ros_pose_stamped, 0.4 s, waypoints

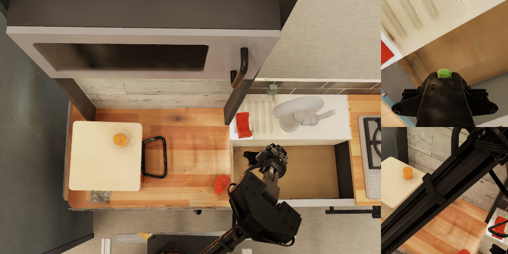R 241 -218 111, 1 0 -100, -46 -89 0, 22. Camera 151 0 997, 21 -5 -98, 0 -100 5
pose: {position: {x: 0.2406, y: -0.2180, z: 0.1113}, orientation: {x: -0.972, y: 0.235, z: -0.003, w: 0.001}}
gripper: {position: 0.0218}

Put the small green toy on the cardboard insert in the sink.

pose: {position: {x: 0.2383, y: -0.2221, z: 0.0777}, orientation: {x: -0.968, y: 0.251, z: 0.000, w: -0.002}}
gripper: {position: 0.0000}
